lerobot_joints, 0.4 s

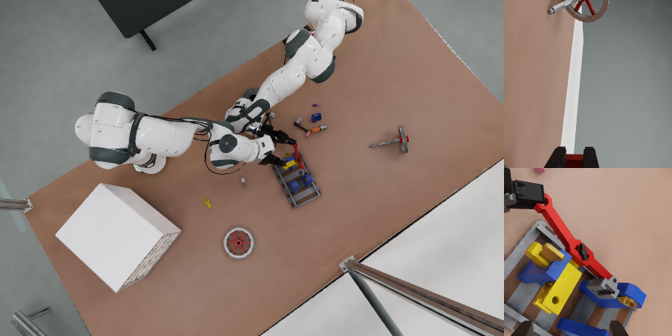R joints 6 7 43 -137 -14 178 -59, 393 -25 231, 32 48 -82, 77 38 52, 53. L joints -52 57 -34 -102 86 60 109, 337 110 107, 82 57 -3, 0 5 100, 14. Camera 547 -258 1466, -16 9 -98, 56 83 -1
{"right_j1.pos": 6.0, "right_j2.pos": 6.7, "right_j3.pos": 43.3, "right_j4.pos": -137.5, "right_j5.pos": -14.5, "right_j6.pos": 178.1, "right_j7.pos": -58.9, "right_grip.pos": 60, "left_j1.pos": -52.3, "left_j2.pos": 57.0, "left_j3.pos": -34.0, "left_j4.pos": -101.6, "left_j5.pos": 86.3, "left_j6.pos": 60.1, "left_j7.pos": 108.6, "left_grip.pos": 16}

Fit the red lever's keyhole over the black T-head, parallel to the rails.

{"right_j1.pos": 6.0, "right_j2.pos": 6.7, "right_j3.pos": 43.3, "right_j4.pos": -137.5, "right_j5.pos": -14.5, "right_j6.pos": 178.1, "right_j7.pos": -58.9, "right_grip.pos": 60, "left_j1.pos": -53.0, "left_j2.pos": 58.6, "left_j3.pos": -34.2, "left_j4.pos": -97.8, "left_j5.pos": 85.2, "left_j6.pos": 58.6, "left_j7.pos": 110.4, "left_grip.pos": 0}
